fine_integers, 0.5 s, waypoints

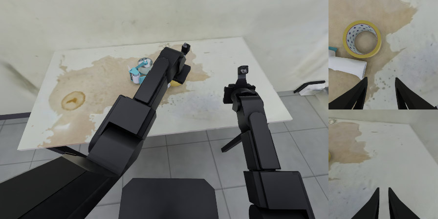R 602 -249 124, 85 -9 -53, -3 -99 13, 13. L 651 -28 122, 35 -19 -92, -49 -87 0, 43. Base. Camera 218 26 604, 50 1 -87, 1 -100 0
60195,-24922,12360,26364,609,14571,1324,65099,-2759,12153,28836,-7457,5988,4318,0,0,0

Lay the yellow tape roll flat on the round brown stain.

60188,-24925,12351,26385,633,14550,1370,65096,-2762,12154,28828,-7458,5968,4261,2284,-954,-70
